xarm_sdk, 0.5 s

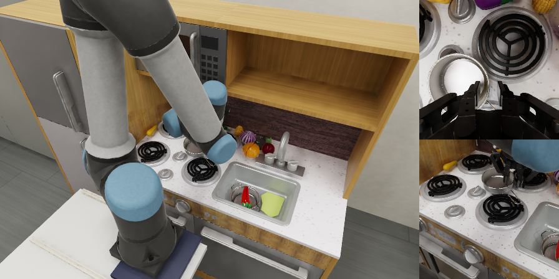R 403 17 42, 24 18 -95, 20 -97 -13, 26. Camera -283 -314 715, 69 33 -64, 43 -90 0
arm.set_servo_cartesian([403.0, 17.0, 41.6, -172.3, -15.5, 9.4])
arm.set_gripper_position(265)

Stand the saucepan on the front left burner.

arm.set_servo_cartesian([403.6, 18.7, 34.2, -172.2, -15.6, 9.4])
arm.set_gripper_position(0)
